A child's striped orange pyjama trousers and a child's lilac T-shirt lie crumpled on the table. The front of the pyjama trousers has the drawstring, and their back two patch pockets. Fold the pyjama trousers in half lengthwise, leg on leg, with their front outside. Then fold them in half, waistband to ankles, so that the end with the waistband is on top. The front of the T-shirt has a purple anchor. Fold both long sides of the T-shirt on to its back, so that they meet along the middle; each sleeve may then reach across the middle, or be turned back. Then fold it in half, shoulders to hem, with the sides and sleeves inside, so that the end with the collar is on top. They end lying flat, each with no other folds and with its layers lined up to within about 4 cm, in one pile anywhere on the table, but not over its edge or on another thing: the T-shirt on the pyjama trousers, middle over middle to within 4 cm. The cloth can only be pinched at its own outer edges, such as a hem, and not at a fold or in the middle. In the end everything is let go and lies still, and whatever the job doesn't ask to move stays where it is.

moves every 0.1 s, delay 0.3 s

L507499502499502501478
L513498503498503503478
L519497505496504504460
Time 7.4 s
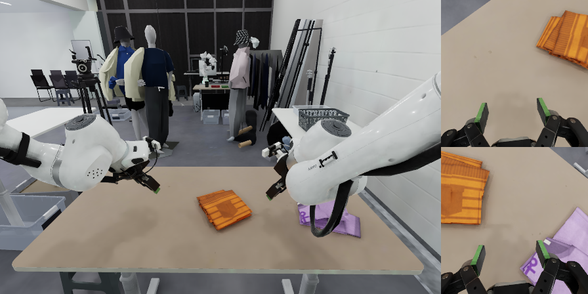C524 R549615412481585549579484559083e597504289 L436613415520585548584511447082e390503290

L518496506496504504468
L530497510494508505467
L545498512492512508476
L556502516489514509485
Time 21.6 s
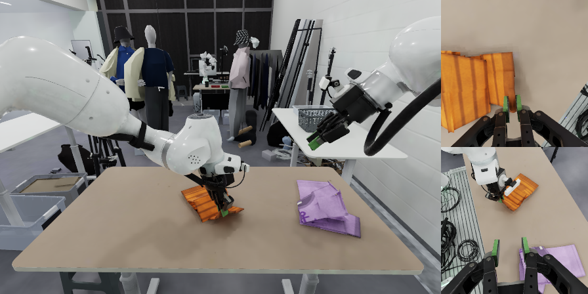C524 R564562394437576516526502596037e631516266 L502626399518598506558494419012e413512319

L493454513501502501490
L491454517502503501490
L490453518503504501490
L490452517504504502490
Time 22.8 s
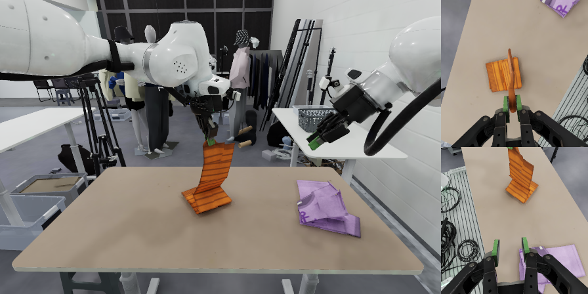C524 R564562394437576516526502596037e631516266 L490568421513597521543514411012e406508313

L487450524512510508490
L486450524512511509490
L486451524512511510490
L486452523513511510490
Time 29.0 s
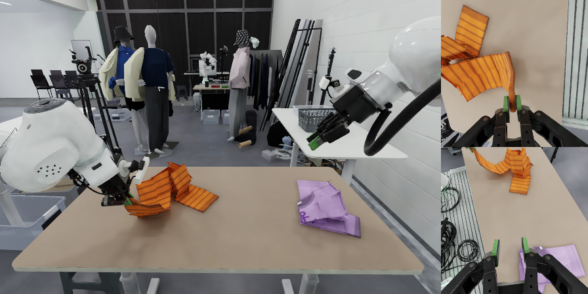C524 R564562394437576516526502596037e631516266 L430606385514593534499534406012e377512258

L504528487492501498490
L503528488492501499490
L503515495496500499490
L500511494
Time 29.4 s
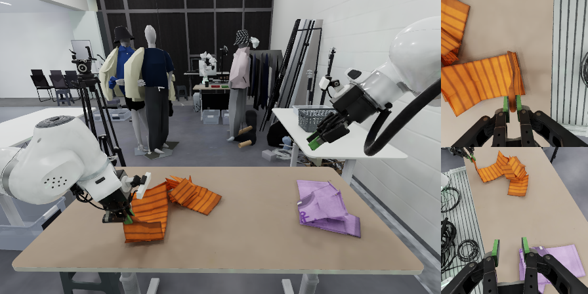C524 R564562394437576516526502596037e631516266 L431618378516596523500523403012e377510263

L498511493
L498511493
L498510494
L498510494
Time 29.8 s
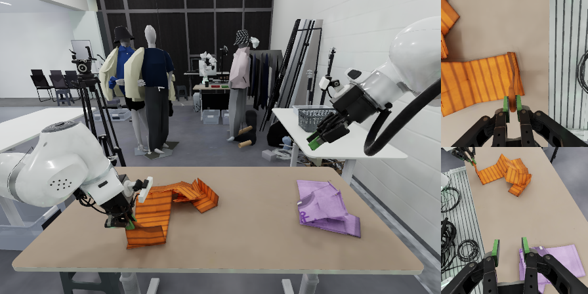C524 R564562394437576516526502596037e631516266 L432621378518596520501520402012e377508267

L498510494
L498510494
L498510494
L498510494
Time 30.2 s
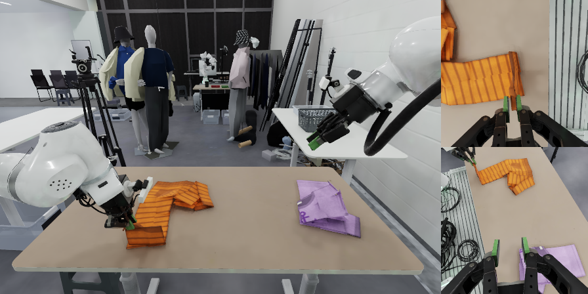C524 R564562394437576516526502596037e631516266 L432621378518596520501520402012e377508267

L498510494
L498510494
L498510494
L498510494
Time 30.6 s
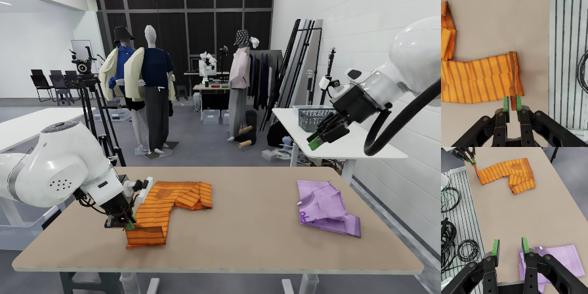C524 R564562394437576516526502596037e631516266 L432621378518596520501520402012e377508267

L498510494
L498510494
L498510494
L499508496
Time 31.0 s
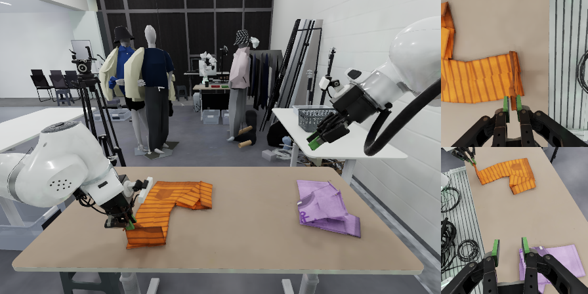C524 R564562394437576516526502596037e631516266 L432621378518596520501520402012e377508267

L500503500
hold
hold
hold
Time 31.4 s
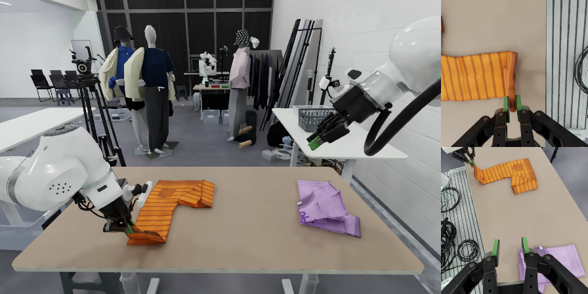C524 R564562394437576516526502596037e631516266 L431624376517597518500518402012e377508267

hold
hold
hold
hold
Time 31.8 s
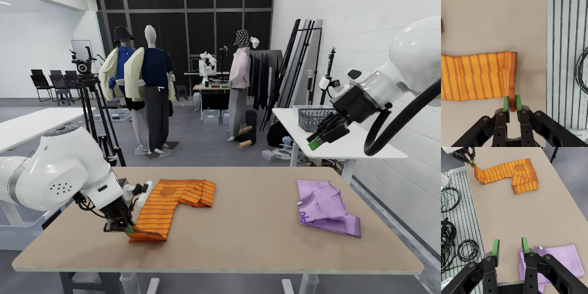C524 R564562394437576516526502596037e631516266 L432624376517597518500518402012e377508268

L500500500500500500519
L500500500500500500519
L500500500500500500518
L500500500500500500510
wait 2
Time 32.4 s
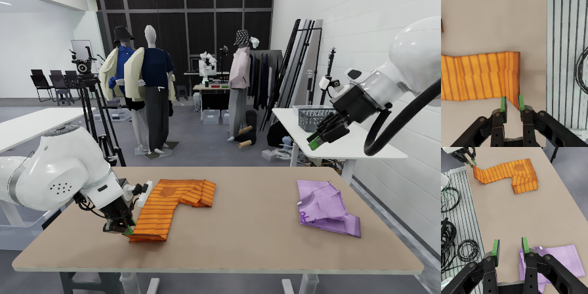C524 R564562394437576516526502596037e631516266 L432624376517597518500518402024e377508268

hold
hold
hold
hold
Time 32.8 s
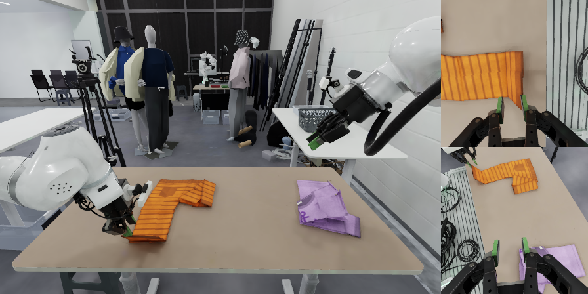C524 R564562394437576516526502596037e631516266 L432624376517597518500518402030e377508268

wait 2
L498486506499500500506
L497472513499501500506
L498472534498502500505
L499485551
L502498563497501501500
L506496562498502500500
L506493558498503499500
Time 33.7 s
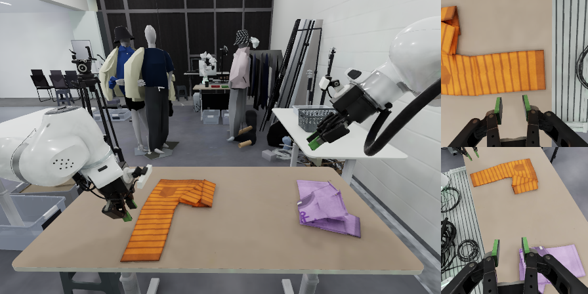C524 R564562394437576516526502596037e631516266 L431614386518597516499517401036e378507272

L503496556497502500500
L504502558497502500500
L506504560497502500500
L504506559497502499500
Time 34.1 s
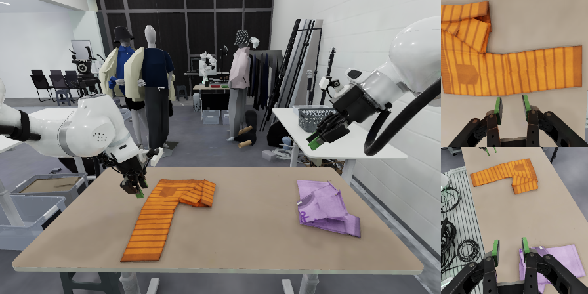C524 R564562394437576516526502596037e631516266 L431613411517598513497514401036e389504297

L503506558497502499500
L504509557498502499500
L504511555498502499500
L505511549
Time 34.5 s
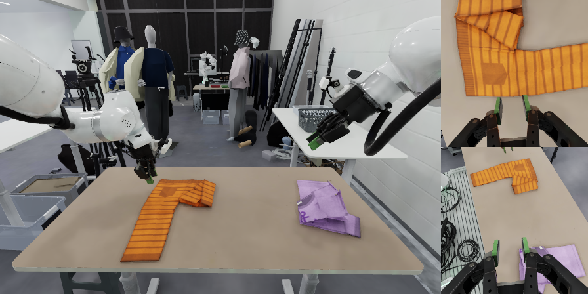C524 R564562394437576516526502596037e631516266 L432616436517598509494510401036e399509320

L504510545
L504510540499501499500
L504511539
L503506523
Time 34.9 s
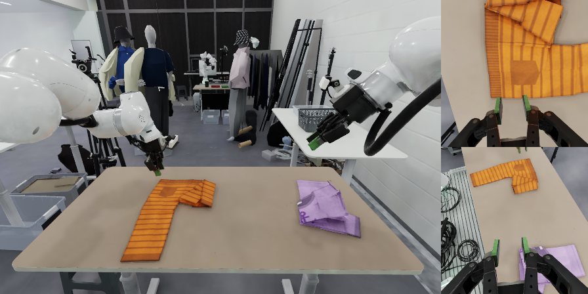C524 R564562394437576516526502596037e631516266 L433622458517598507492508401036e406521339

L502500507
L502495496
L501496497
hold
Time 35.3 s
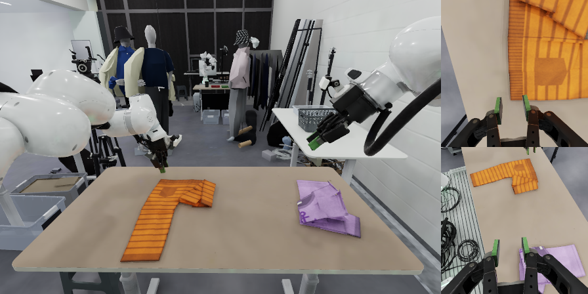C524 R564562394437576516526502596037e631516266 L434626471517598506492508401036e408531351

hold
hold
hold
hold
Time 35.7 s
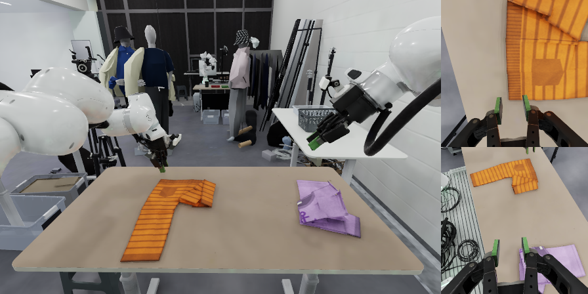C524 R564562394437576516526502596037e631516266 L434625470518598506492507401036e408530350

hold
L500515504500501500500
L500530507500502500500
L500535508500502500500
L500526506
L500513502
L499511500
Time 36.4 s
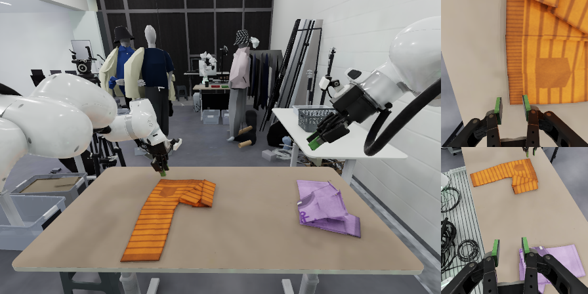C524 R564562394437576516526502596037e631516266 L434633472518598505490507401036e408533352

L500509500
L500506500
L500503499
L500503499
